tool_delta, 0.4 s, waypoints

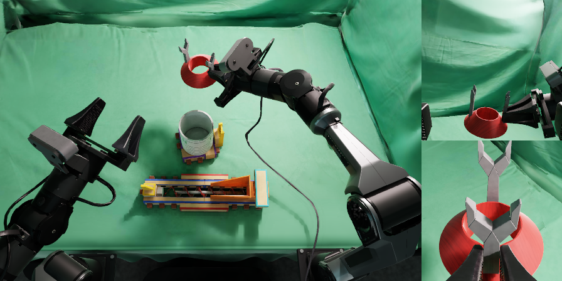R 19 618 432, -71 48 51, 55 -7 83, 11. L -160 500 258, 48 -13 87, 83 -24 -50, 91. Camera 851, 1 92 38, 100 -1 0

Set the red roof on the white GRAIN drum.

R457415468544499483489 L454476515516450471499
